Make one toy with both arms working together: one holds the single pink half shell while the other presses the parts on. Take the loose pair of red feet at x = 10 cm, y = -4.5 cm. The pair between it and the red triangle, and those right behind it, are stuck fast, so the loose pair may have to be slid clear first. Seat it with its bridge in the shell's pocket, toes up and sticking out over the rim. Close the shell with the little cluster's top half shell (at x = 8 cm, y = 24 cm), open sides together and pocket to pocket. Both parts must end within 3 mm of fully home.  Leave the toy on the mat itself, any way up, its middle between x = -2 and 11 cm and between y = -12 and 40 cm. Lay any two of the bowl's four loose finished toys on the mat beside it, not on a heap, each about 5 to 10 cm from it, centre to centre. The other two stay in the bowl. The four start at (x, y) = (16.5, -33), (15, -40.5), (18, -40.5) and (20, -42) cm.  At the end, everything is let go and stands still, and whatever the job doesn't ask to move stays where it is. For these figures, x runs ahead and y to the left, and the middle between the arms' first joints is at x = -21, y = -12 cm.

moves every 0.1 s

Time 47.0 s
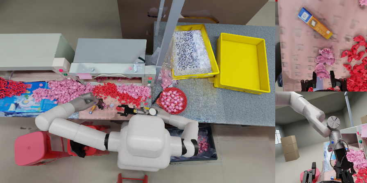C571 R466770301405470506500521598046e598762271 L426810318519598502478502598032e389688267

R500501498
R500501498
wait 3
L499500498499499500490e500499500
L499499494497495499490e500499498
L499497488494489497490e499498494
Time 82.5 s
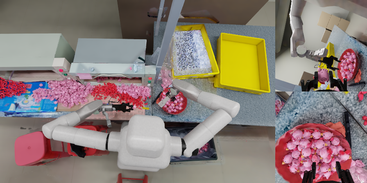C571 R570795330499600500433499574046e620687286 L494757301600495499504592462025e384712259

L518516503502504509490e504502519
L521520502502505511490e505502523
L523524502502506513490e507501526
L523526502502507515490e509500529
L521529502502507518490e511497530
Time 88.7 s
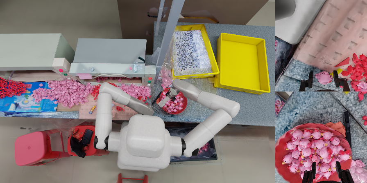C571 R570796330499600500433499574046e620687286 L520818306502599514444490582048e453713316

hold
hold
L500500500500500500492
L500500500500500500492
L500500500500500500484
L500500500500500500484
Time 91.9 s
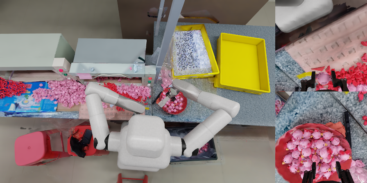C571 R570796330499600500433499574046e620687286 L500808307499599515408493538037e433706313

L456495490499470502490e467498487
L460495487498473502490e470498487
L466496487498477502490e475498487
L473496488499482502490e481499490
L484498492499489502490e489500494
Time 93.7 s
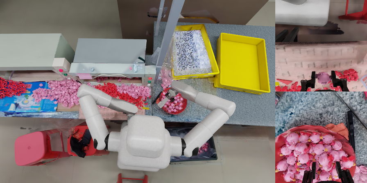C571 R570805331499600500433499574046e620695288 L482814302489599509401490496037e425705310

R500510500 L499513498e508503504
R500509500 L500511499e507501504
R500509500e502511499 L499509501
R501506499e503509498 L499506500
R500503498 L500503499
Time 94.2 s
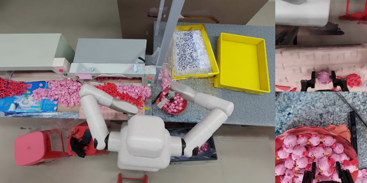C571 R570808331499600500433499574046e620698289 L482817302489599509401490496037e427706311

L500502499
L500502499
R500500500500501500494 L500502499500500500514
R500500500500501500494 L500502499500500500513
R500500500500500501488 L500501500500500500509
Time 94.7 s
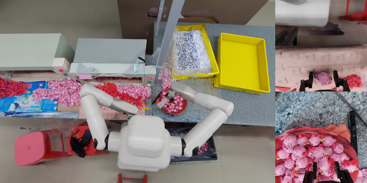C571 R570808331499600500433499575040e620698289 L482818301489599509401490496048e427706311

R500500500500500501488 L500501500
R500500500500500500488
R500500500500500500488
R500500500500500500489
R500500500500500500494
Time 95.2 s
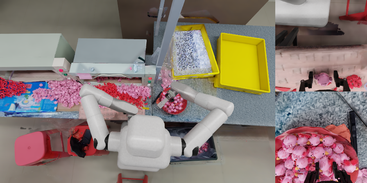C571 R570808331499600500433499575031e621698288 L482818301489599509401490496049e427706311

R500500500500500500494
R500495500500500500494 L500494500
R500490500500500500504 L500488500
R499487500 L500484501
R499486501 L500484501
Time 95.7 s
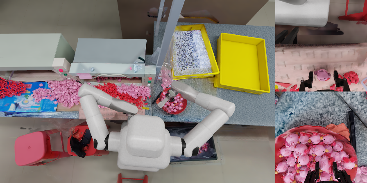C571 R570805331499600500433499575031e621697287 L482814301489599509401490496049e426704310

R499490501 L500488501
R499489501 L495491503
R499487499 L490492505
R499485500 L487493507e489487493
R499486501 L488493507e490488492
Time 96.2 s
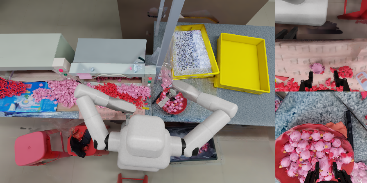C571 R570799331499600500434499575031e622694286 L479810303489599509401490496049e422700308

R499487501 L488493506
R499488500 L489493505
R499489500 L491494505
R499493500 L492495505
R499497500e497493501 L492496505
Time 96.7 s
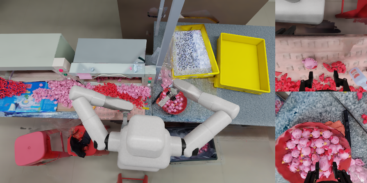C571 R570795331499600500434499575031e623692284 L474807306489599509401490496049e417697304

Re497493502 L493496504
L494496504
L494497503
L494497503e490503493
L495497503e490504493
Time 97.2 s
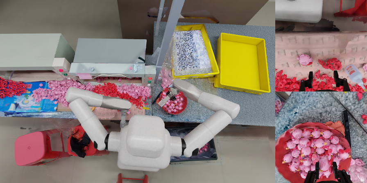C571 R570795331499600500434499575031e622691285 L471806308489599510401489496049e413696302

L497498501
L497498501
L496498502
L496498502
L496498502
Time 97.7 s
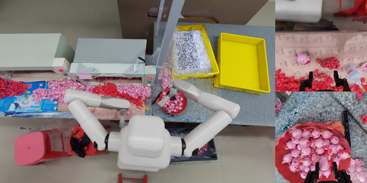C571 R570795331499600501433499575031e622691285 L469805308489599509401490496049e411696300

L496498502
L497497502
L497497502
L497498502e493504495
L496498501e493504495
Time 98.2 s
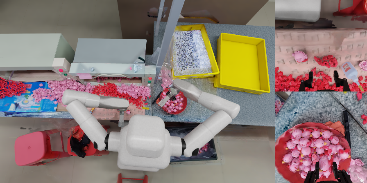C571 R570795331499600501433499575031e622691285 L468805309489599510401490496049e409696299

L497499500
L497498501
L498498501
L499499501
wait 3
R494499505502496500500e497499503
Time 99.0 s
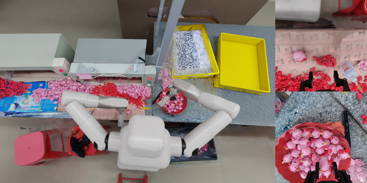C571 R570795331499600501433499574031e621690286 L467804310489599509401490496049e407696298

R477497515507485501500e488495511
R453493524512470502500e475491521
R428490523515457502500e463487528
R407489510515448503500e452485531
R396490488512441503500e443483530
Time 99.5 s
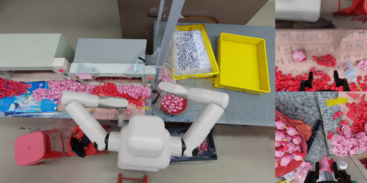C571 R537791340486597519402484510031e606685297 L467804310489599509401490496049e407696298

R400496463508438500500e438483525
R415502443504439497500e436485520
R437508433501444495500e439488513
R460510437499454493500e446490507
R479510449498466492500e458493503
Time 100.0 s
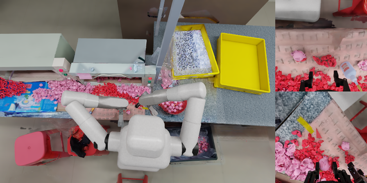C571 R503794314480598503436489424031e578679306 L467804310489599509401490496049e407696298

R490506470499479495500e474496501
R496502489500492498500e490498500
hold
hold
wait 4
R500506500
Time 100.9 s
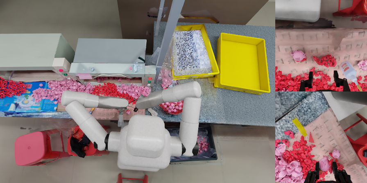C571 R501795308483599500446491416031e572679306 L467804310489599509401490496049e407696298

R500512500
R500516500e505521507
R500516500e508525507
R499516497
R500514498
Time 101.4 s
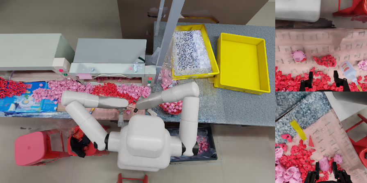C571 R501802308483599500446491416031e574687309 L467804310489599509401490496049e407696297

R500514500
R500515500e506521504
R500516499e508524504
R500516497
R500516499
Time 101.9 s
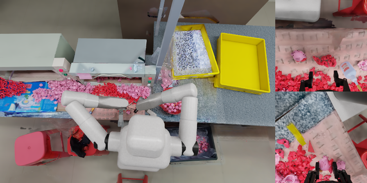C571 R501809309483599500446491416031e575695310 L467804310489599509401490496049e407696297

R500516500
R500514499500500501500e506519501
R500514498e508522501
R500515497
R500510498
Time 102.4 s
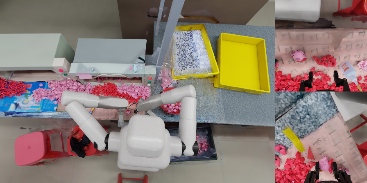C571 R501815308482598501447491416030e576703311 L467804310489599509401490496049e407696297

R500505500
Re503505500
R500501500499500500514e503505500
R500501500499500500511
R500501500500500500508
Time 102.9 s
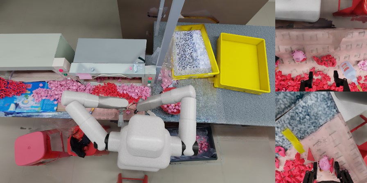C571 R501816309482598500447490416040e576704311 L467804310489599509401490496049e407696297

hold
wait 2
R501494500
R500488500
R499484501
R500484501e509496499
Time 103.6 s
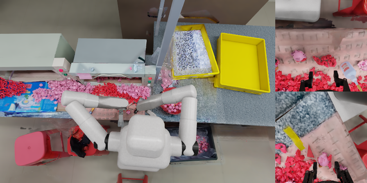C571 R501812308483599500447491416041e577702311 L467804310489599509401490496049e407696297

R500488501e509500499
R499489500
R500487499
R500484501
R500484501
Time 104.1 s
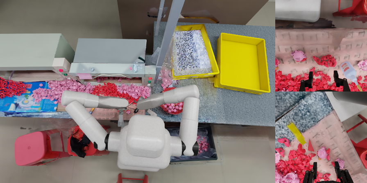C571 R501806308483598500447490416041e580700310 L467804310489599509401490496049e407696297

R500484501
R500484501e507495499
R500489501e506499499
R499496500
hold
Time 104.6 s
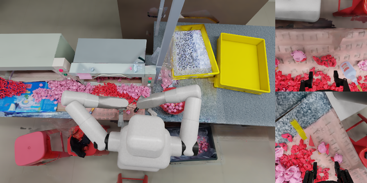C571 R501801309483598500447491416041e582697309 L467804310489599509401490496049e407696297

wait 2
R506500506500502500500e505499499
R524500524500508497500e516496497
R549500545501515494500e530491493
R573499562502522493500e542487487
R594495566501528492500e551486481
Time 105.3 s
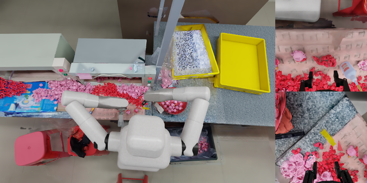C571 R525801326491600503428496431041e594694305 L467804310489599509401490496049e407696297

R608491562500531493500e555486474
R614489551499532494500e555488468
R613488535498532496500e552491464
R604488521498530498500e546493463
R589490509498526500500e538496465
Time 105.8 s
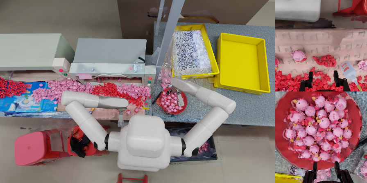C571 R579796342500600501403500477041e618690289 L467804310489599509401490496049e407696297

R567493502499519501500e528498471
R539496499499512501500e516500482
R516498500500505501500e506500493
R504499501
hold
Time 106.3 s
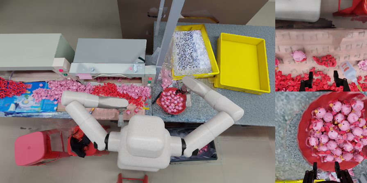C571 R593795341499600500400499491041e624690282 L467804310489599509401490496049e407696297

hold
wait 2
R500506501
R500512501
R500515499
R499515499
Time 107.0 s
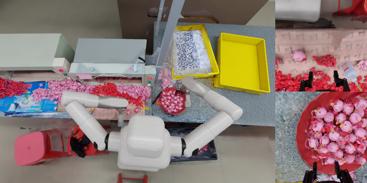C571 R593799341499600500400499491041e624691283 L467804310489599509401490496049e407696297

R499515500e500515503
R499510501e502514501
R500511498
R501513499
R500515500
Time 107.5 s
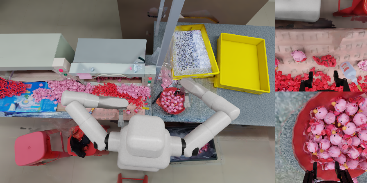C571 R593805341499600500400499491041e624696284 L467804310489599509401490496049e407696297

R499510500
R499507500
R499507501
R499505500
R499502500
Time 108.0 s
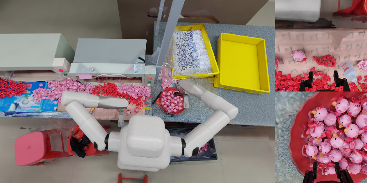C571 R593808341499600500400499492041e624698285 L467804310489599509401490496049e407696297

hold
hold
R500500501500500500494
R500500501500500500494
R500499501500500500488
R500500500500500500488
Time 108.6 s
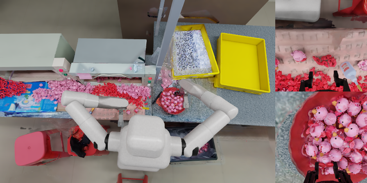C571 R593808341499600500400499492032e624698285 L467804310489599509401490496049e407696297

R500500500500500500488
R500500500500500500488
R500500500500500500494
R500500500500500500494
R500494500500500500494
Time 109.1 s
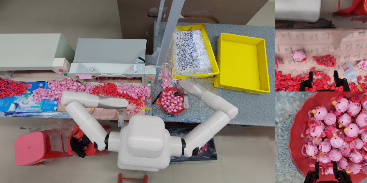C571 R593808341499600500400499492031e624698285 L467804310489599509401490496049e407696297

R500488500500500500504
R500484500
R500486501
R500486501
R500485500
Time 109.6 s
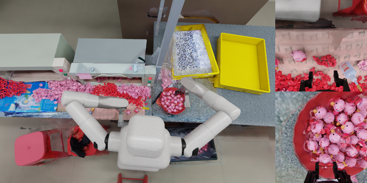C571 R592802341499600500400499492032e625695283 L467804310489599509401490496049e407696297

R500484500
R500485500
R501485500
R501488500
R501493500
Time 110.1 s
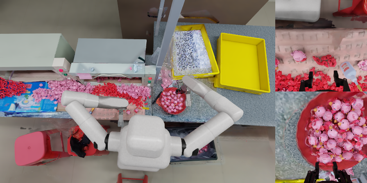C571 R592795342499600500400499492032e625692281 L467804310489599509401490496049e407696297

R501498499
R501500498
R501501498
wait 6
R494499501e498499502
R478498503501500503500e494497506
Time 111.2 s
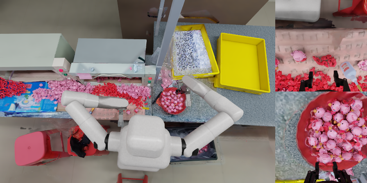C571 R591795342498600500400498492032e624691282 L467804310489599509401490496049e407696297

R456496505502501507500e489495511
R436494504503501510500e484493515
R421492501503501512500e479491519
R410491494502502513500e474489522
R406490486500503513500e469488523
